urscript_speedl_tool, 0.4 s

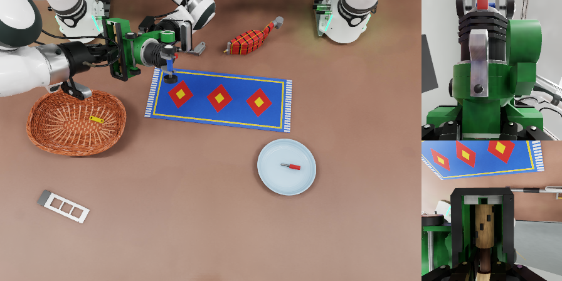R -261 699 518, 59 55 59, -81 35 48, 19. L -217 708 526, -37 -55 -75, 1 -81 59, 41. Camera 1039, -2 94 33, 100 2 0

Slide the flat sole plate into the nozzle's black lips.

speedl(in_tool([0.051, 0.027, -0.098, 0.02, 0.11, -0.21]), a=5) # right
rq_move(201) # right
speedl(in_tool([0.007, -0.027, 0.013, 0.09, 0.04, -0.01]), a=5) # left
rq_move(252) # left
